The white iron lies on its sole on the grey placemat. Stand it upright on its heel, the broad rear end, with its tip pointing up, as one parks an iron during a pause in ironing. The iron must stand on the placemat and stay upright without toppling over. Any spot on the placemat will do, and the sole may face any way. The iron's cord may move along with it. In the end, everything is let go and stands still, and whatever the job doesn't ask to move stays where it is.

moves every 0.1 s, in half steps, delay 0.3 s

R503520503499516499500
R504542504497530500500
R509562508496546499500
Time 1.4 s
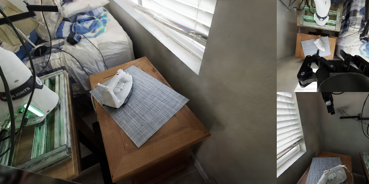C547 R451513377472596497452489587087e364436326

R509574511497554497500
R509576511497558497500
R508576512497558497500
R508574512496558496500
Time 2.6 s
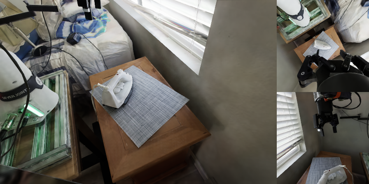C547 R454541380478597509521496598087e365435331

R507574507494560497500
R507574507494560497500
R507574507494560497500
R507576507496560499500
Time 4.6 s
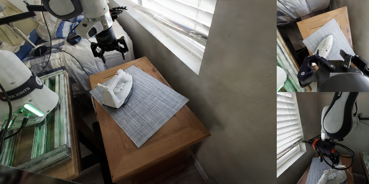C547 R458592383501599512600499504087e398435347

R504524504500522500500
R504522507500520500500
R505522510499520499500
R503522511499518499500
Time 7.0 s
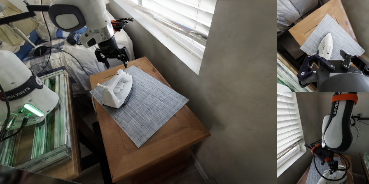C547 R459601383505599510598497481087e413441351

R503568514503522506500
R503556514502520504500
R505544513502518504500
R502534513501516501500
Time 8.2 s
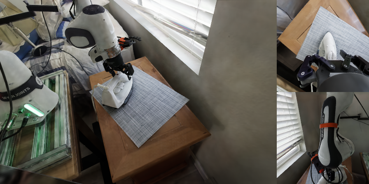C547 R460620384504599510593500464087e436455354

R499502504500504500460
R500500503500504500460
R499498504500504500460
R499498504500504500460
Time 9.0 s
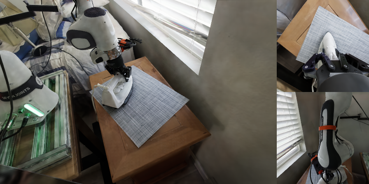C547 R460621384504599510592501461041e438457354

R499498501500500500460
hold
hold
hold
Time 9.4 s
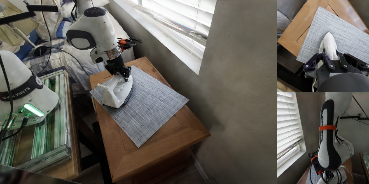C547 R460621384504599510592501461041e438457354

hold
hold
hold
hold
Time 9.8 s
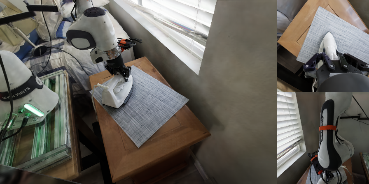C547 R460621385504599510592501460041e438457354

hold
R501478499
R501458499
R501424499
R503392497
R505366494503496497490
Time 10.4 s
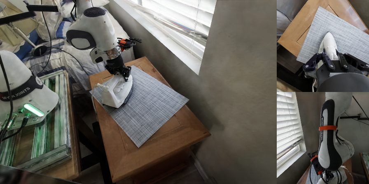C547 R460621385504599510592501461041e435455354

R507350493505494494490
R507348490517490491490
R508354486528488488490
R508376486539482484490
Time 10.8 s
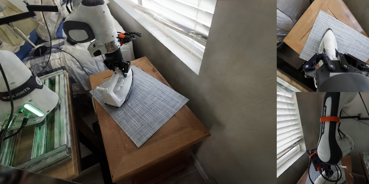C547 R460609386503599511593502463041e423447354

R515394487547478481490
R520418494554478477490
R525434499559480475490
R530450503560484474490
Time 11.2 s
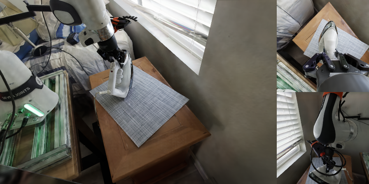C547 R459595384504597523594504467041e405437349

R536462506560488474490
R536470509560494474490
R537474510560500474490
R537478513560502474490
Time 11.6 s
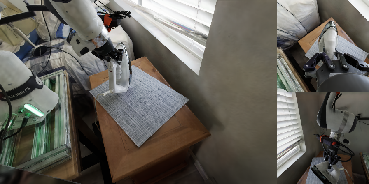C547 R458590383506587548597506477040e399435345

R539480511560504474490
R541488511556506475490
R543494510552508477490
R544504508536508482490
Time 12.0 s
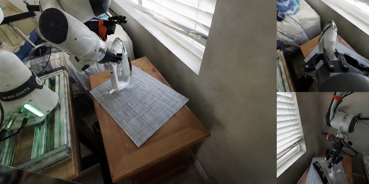C547 R457589383510571570598505480041e405436340

R548510507525508485490
R548510507516506485490
R547506511512506487490
R546502510512508487490
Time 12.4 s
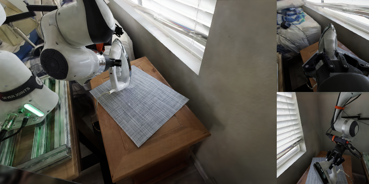C547 R457592383513558580598505481041e416440336

R544502506509508487490
R541508500507508487490
R541510497505508488490
R541508494505510488490
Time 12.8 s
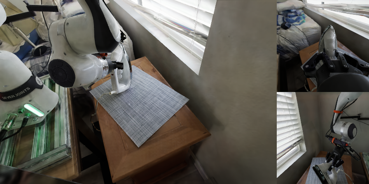C547 R457594385512555582598505482041e421443335

R541508491502510489490
R541508489502510489490
R539508487502510489490
R539508487502510489490
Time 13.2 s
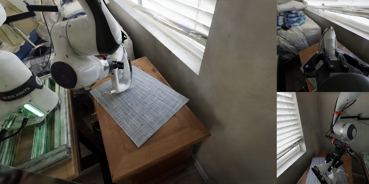C547 R457594386512554583598505482041e423443335

R538508486501508490490
R532508486500506492490
R526508486497504492490
R519508488497502494490
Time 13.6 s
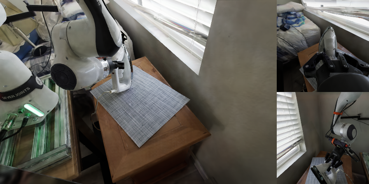C547 R459594386515552584598504480041e424444334

R510508490
R503506491
R501506493
R501506493
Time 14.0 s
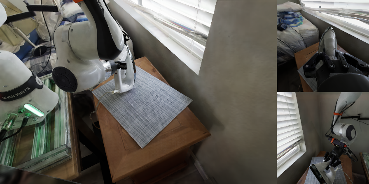C547 R462594385518551584598501478041e425445333

R500506494
R500506494
R500506494
R500506494
R498506493
R498506493
R498506493
R498506493
R497508486
R495508479
R490510458
R484512441
R479514426
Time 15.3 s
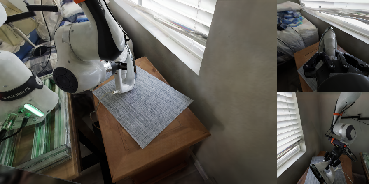C547 R463594385519551584598501478040e426445333

R475514422
R472514442
R472514457
R471512473
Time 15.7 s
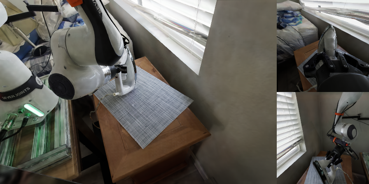C547 R463595375520552583597499477040e426445330

R470508483502494504490
R473506488502494504490
R474504498503494506490
R476502499503494506490
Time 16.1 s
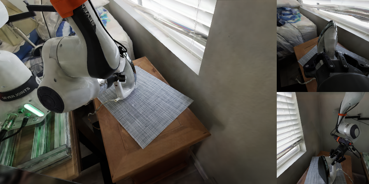C547 R462597368522553582597498475040e426446326

R476502502506494505490
R476502502506492505490
R476502502506492505490
R478498506506494505490
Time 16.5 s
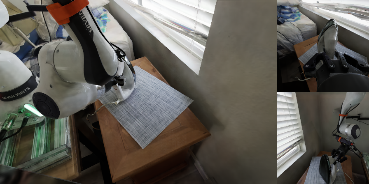C547 R461598365522554581597498475040e427447325

R479496513506494505490
R481492520506494505490
R481490523506492505490
R482490525507492504490
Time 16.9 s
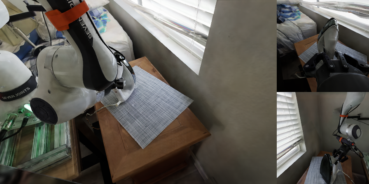C547 R460600362522554581597498475040e428447324

R482490525507492504490
R482490525506494505490
R482490525506494505490
R481490523506496505490
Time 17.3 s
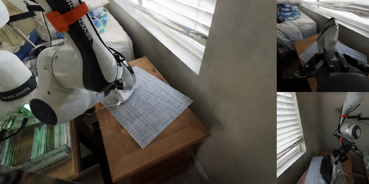C547 R460600362522554581597498476039e428448323

R484492520506498505490
R486494515503498506490
R490496507
R493498502
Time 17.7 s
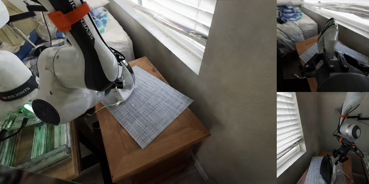C547 R459599364519552583598499478039e428448323

R496498499
R497498497
R498498496
R501498496
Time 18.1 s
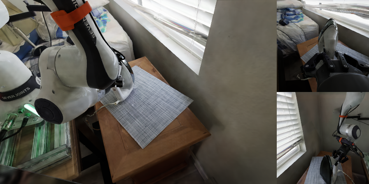C547 R458599365518552583598501479039e429448324

R501498496
R504498496
R504498496
R504498496
